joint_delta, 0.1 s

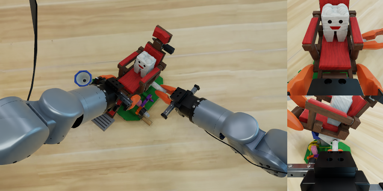R joints 45 111 -32 -50 0 -1, 351 -60 108, 62 61 -50, 71 -70 1, 13. L joints -48 106 -76 21 2 -3, 345 33 162, 43 -44 -79, -71 -71 1, 72. Camera 138 1 756, 30 -2 -95, -8 -100 0

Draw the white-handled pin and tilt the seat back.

R501506485508499502487 L500500500500500500486
